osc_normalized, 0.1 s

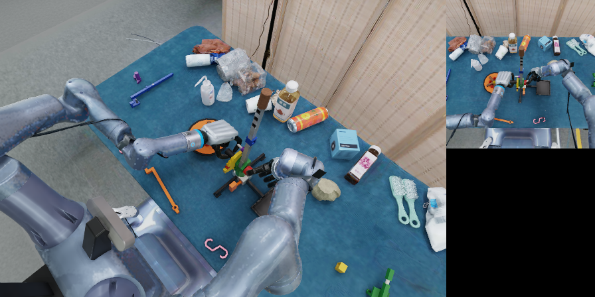R 457 -54 91, -49 72 -49, 71 -1 -71, 29, tips -8 95 117, -22 122 143, -24 79 88, -41 80 80, -57 82 66. L 456 36 89, 1 -51 -86, 100 -5 4, 21, tips -1 98 117, 19 117 147, 19 78 80, 37 82 73, 54 83 64. Camera 181 -221 850, 32 34 -89, 73 -68 0

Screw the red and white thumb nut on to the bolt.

[0.000, 0.000, 0.000, 0.000, 0.000, 0.000, 1.00, 0.000, 0.000, 0.000, 0.000, 0.000, 0.000, 0.000, 0.000, 0.000, 0.000, 0.000, 0.000, 0.000, 0.000, 0.000, 0.000, 0.000, 0.000, 0.000, 0.000, 0.000, 1.00, 0.000, 0.000, 0.000, 0.000, 0.000, 0.000, 0.000, 0.000, 0.000, 0.000, 0.000, 0.000, 0.000, 0.000, 0.000]
